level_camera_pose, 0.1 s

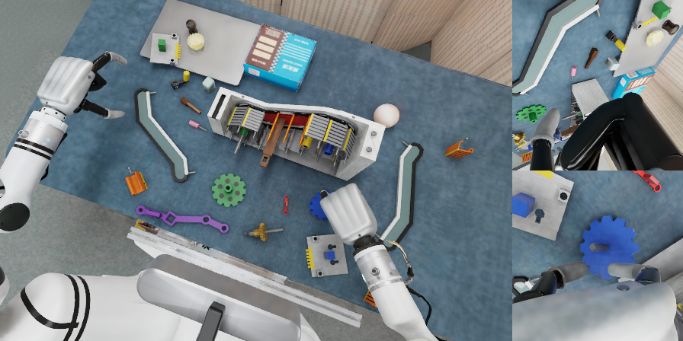R 187 669 79, 11 98 17, -49 -9 86, 24, tips 3 98 121, -8 121 145, -14 81 85, -30 80 74, -46 82 67. L -285 563 321, 68 69 24, 14 -45 88, 95, tips 12 70 143, 24 157 146, 22 86 74, 40 82 70, 57 84 62. Camera 751, 1 97 25, 100 -1 0
R547667270511598517451491586024t500500500i500500500m500500500r500500500l500500500 L429641330568569524514455588095t500500500i500500500m500500500r500500500l500500500

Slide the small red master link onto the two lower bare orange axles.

R544667270512597520442490581021t500500501
